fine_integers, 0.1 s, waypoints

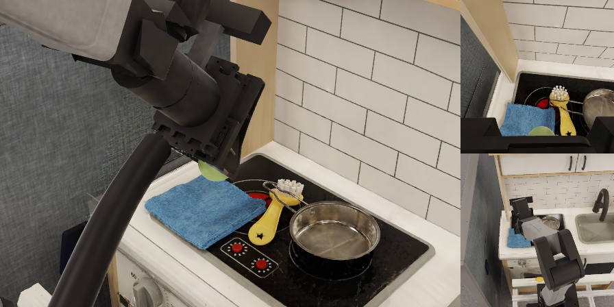R 351 96 85, 69 9 -71, 12 -99 0, 38. Camera -64 -347 502, 59 59 -55, 71 -70 0
35092,9614,8475,-28592,-1747,-11656,3751

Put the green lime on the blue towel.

35543,11656,5341,-28716,-2241,-11209,2773
